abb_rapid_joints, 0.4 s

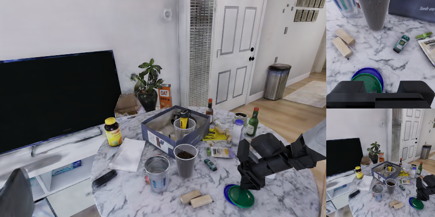R joints 15 107 40 19 -1 -2, 364 100 24, 64 19 -75, 29 -96 1, 21. Camera 255 596 572, 67 -61 -43, -70 -72 -6
MoveAbsJ [15.2,107.2,40.0,18.7,-0.8,-1.7], vmax, fine, tool0;
g_MoveTo 20.7;

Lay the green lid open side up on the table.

g_MoveTo 0.0;
